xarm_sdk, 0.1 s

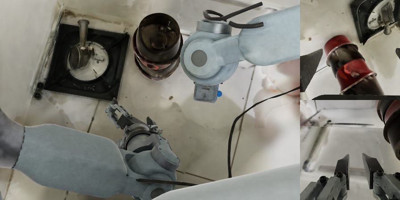R 445 -160 273, 41 -23 -88, 35 93 -7, 21. L 352 51 171, 64 3 -77, 52 72 47, 100. Camera 105 53 1209, 24 -5 -97, -20 -98 0
right.set_servo_cartesian([445.3, -159.7, 272.7, -175.2, 27.8, 161.5])
right.set_gripper_position(175)
left.set_servo_cartesian([352.1, 50.7, 171.1, 148.7, 26.3, 129.2])
left.set_gripper_position(836)

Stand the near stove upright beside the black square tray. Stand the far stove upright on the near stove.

right.set_servo_cartesian([441.9, -165.6, 272.9, -175.4, 27.8, 161.3])
right.set_gripper_position(187)
left.set_servo_cartesian([351.9, 50.5, 170.9, 148.8, 26.3, 129.3])
left.set_gripper_position(839)
